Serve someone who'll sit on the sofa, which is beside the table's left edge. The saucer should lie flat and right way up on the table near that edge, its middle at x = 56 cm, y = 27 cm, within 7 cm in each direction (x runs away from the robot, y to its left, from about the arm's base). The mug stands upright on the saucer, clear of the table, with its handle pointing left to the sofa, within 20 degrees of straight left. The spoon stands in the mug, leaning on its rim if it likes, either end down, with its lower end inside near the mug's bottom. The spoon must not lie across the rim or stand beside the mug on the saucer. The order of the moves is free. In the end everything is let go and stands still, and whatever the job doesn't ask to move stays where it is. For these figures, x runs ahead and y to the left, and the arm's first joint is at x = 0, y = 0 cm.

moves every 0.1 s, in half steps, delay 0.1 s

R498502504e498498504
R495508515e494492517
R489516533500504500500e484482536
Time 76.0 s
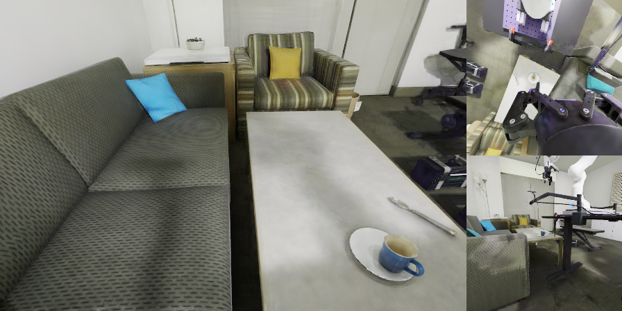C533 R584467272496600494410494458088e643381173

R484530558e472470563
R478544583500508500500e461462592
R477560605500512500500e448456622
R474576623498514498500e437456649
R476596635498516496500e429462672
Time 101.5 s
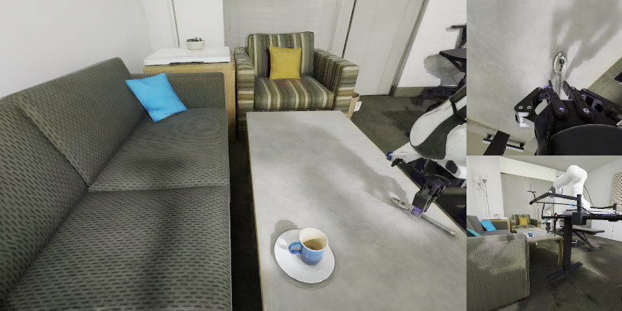C533 R633627364499600498585502553033e617480283

R497510510
R495506509
R497504506
R498502504
hold
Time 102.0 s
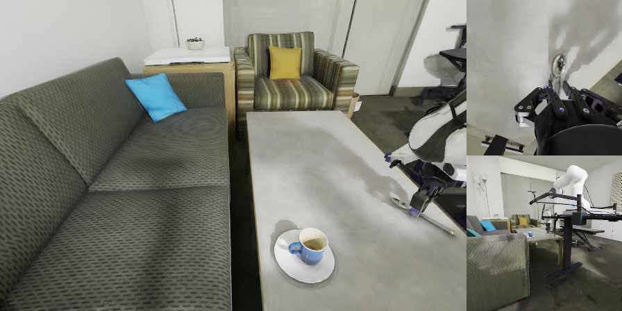C533 R632629365499600499585502553033e619483282

hold
hold
hold
hold
R498500500500498500486
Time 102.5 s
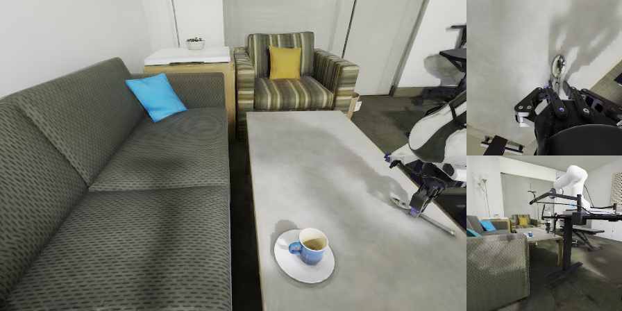C533 R633629365499600499585501553033e619483282

R500500500500500500486
R500500500500500500488
hold
hold
hold
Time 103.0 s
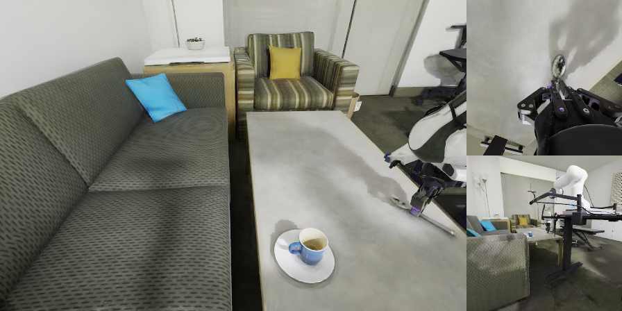C533 R632629365499600499585501553019e619483282

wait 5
R500500500500500500493
R500500500500500500493
R500500500500500500494
hold
hold
hold
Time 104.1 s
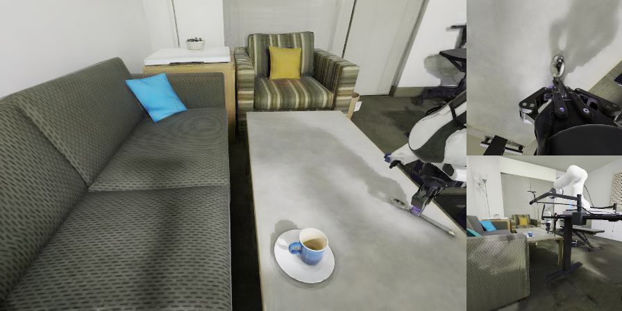C533 R633629365499600499585501553011e619483282

hold
hold
hold
hold
R500500500500500500488
R500500500500500500488
R500500500500500500489
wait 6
R500488500
R500476500
R500430500
R502382500e479360532
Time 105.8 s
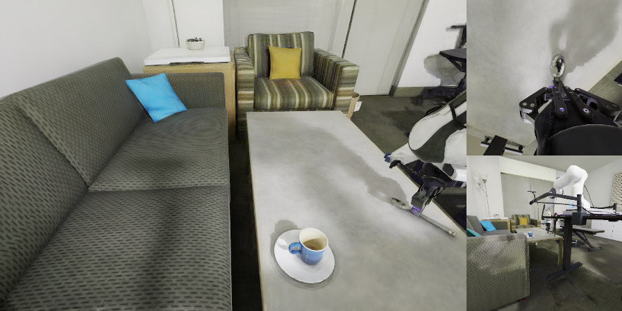C533 R633628365499600500585501553010e619481282

R501342494e473318535
R496318484
R491354471494496503490
R490354459494496503490
R491354449492494501490
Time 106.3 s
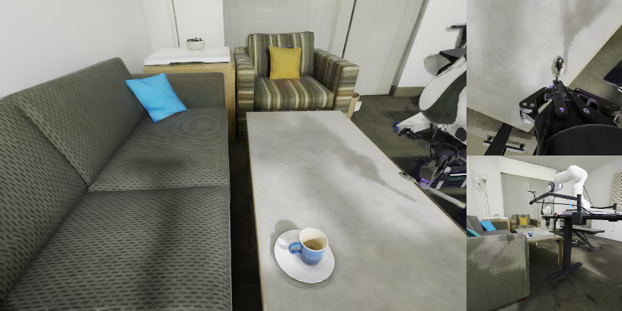C533 R634607372499600503586500552010e617462286

R495342448492494501490
R497326452494496501490
R499362452494496499490
R501406450492496499490
R501450450492496499490
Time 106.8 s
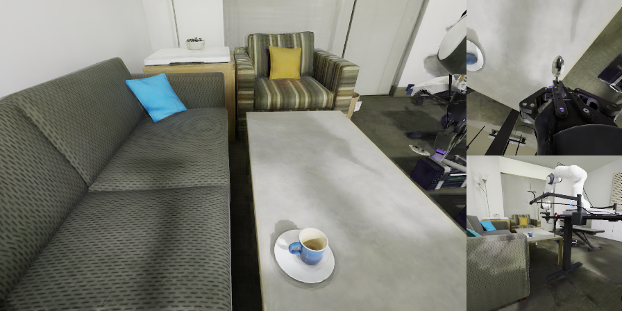C533 R633584371498600502585501552010e614441285

R505476453494496499490
R508486461494496499490
R507486467496496498490
R504484476
R502484482
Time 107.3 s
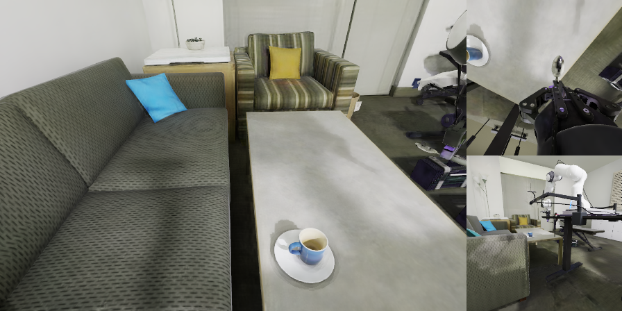C533 R633581367498600500585502553010e613436284

R501490488
R501496494
hold
R502506502
R502506504
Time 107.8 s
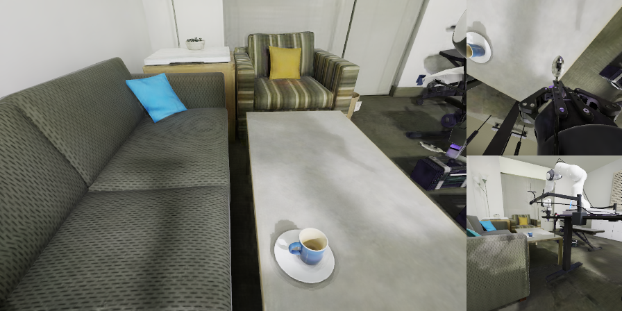C533 R633578365498600499584502553010e612433283

R501506506
R501504506
R501504506
R501504506
R501504506
R501504506
R501504506
R501504506
R501504506
R501504506
R500506504
R500506504
R502504502
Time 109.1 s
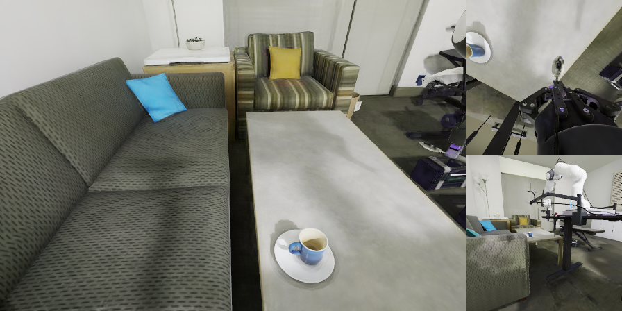C533 R633579365498600499584502554010e612433283

hold
hold
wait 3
R496500498e498500500
R487506493498496504490e498500500
R474512485497492506490e498502500
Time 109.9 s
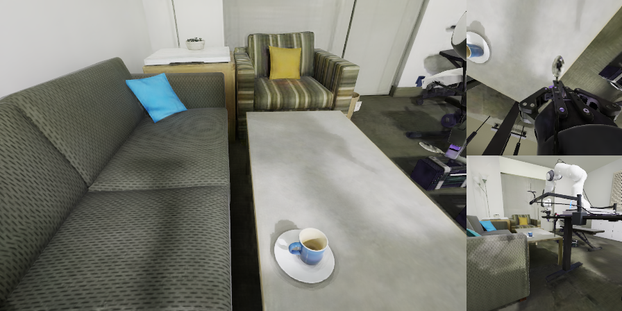C533 R633579365498600499584502553010e612434283

R459522474493484513490e496506500
R442530462490480517490e496508500
R429534451488474523490e496510502
R416538446489470529490e496512502
R402538442490466535490e496514502
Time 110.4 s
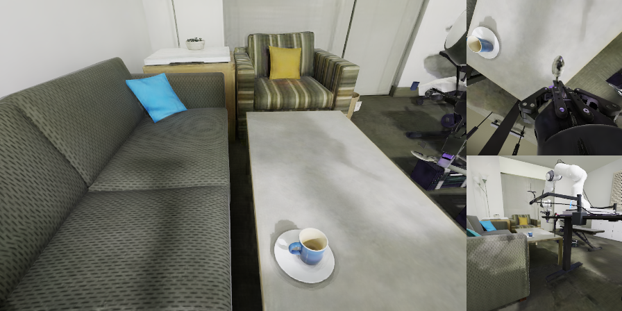C533 R626583361490599495578511561010e612435283

R391538437490462539490e498516502
R381534434492460543490e498518504
R371530433495458547490e498520504
R363526434499458552490e500520504
R357520436504458556490e503522506
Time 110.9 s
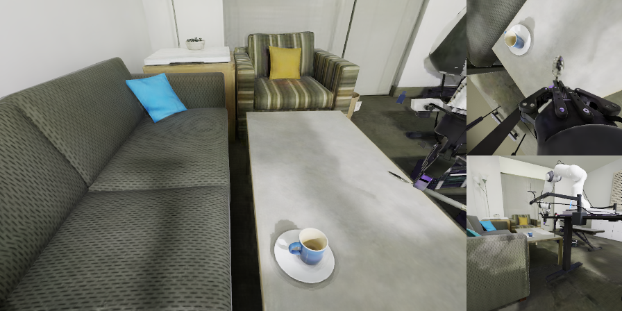C533 R605591349468594486557530576010e610438284

R355512440508458557490e503524506
R353504443512460561490e505524506
R354494449516462561490e505524506
R354486453522466562490e505524506
R359480458526470562490e505522506
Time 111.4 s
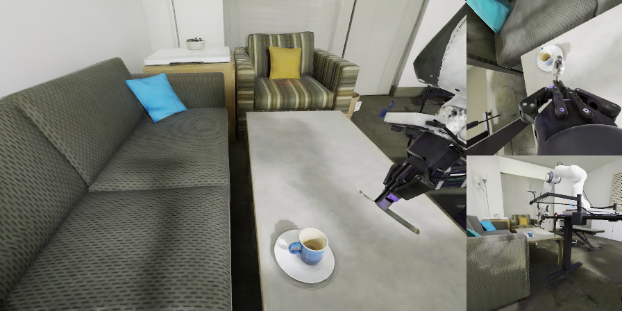C533 R577593338441579481523539589010e609442284

R364472464528474559490e504522504
R372468471530478557490e504522504
R383464476532482553490e504522504
R394462483531486551490e506520503
R406462485531490545490e506520503
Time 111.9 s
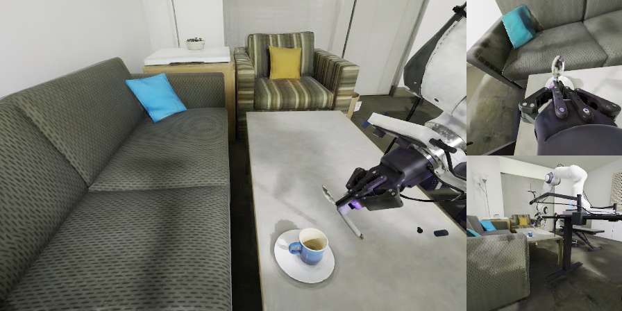C533 R552588332420558484497524597010e608446284

R418462488528492541490e506518503
R431466491526494536490e506516503
R443468494521496530490e506514503
R457474494517498524490e506512503
R471482493512498517490e506508501
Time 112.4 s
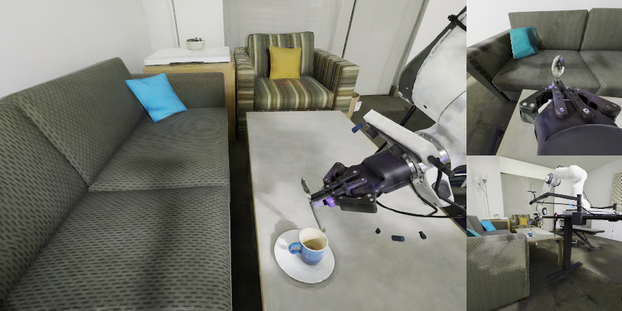C533 R538582331410542489490505599010e608448284

R483488492505498512490e506506501
R491492491501498508490
R493494493499500506490
R495494492499500506490
R495496490499500506490
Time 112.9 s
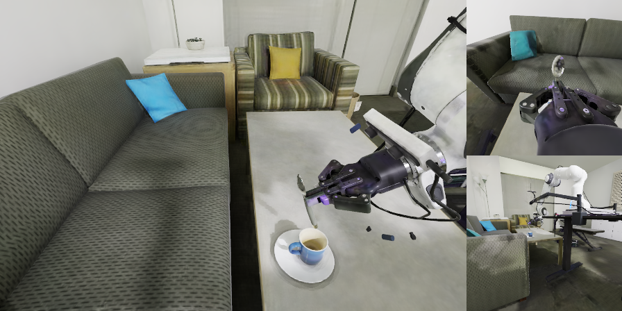C533 R536580332408538491490500599010e608449284

R497496490
R497498492
R499498494
hold
hold
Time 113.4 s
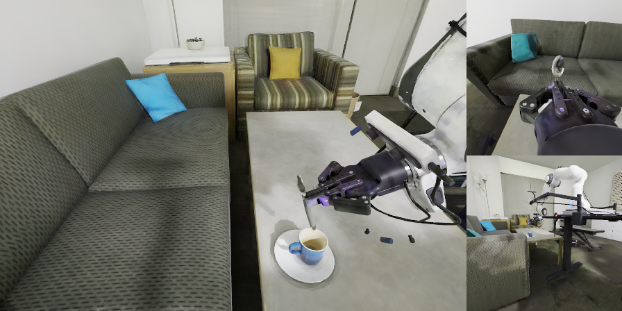C533 R535580331407536491490500599010e609450285

hold
R502508498
R502518500
R504544500
R506568501
R511588505
R513600507
R515600511
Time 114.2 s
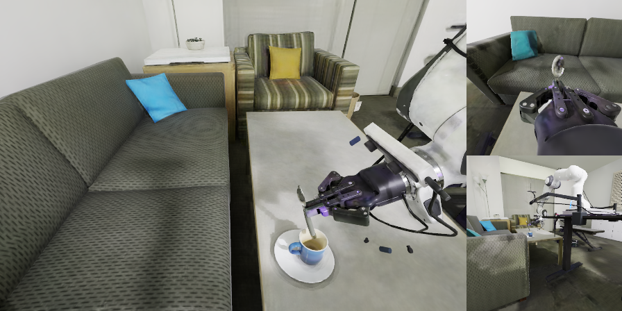C533 R536588329407536491490501600010e609456285

R515598513
R511578513
R509560511
R505538510
R503522508
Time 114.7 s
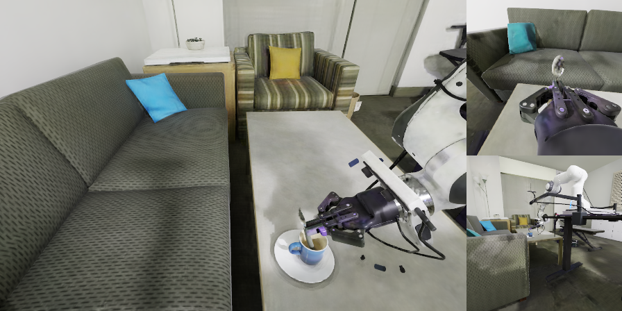C533 R538601330407535492492500600010e611470284

R501512506500494498529
R502506504498494498529
R502506500498494496528
R504508498498494496519
R501508494496496496510
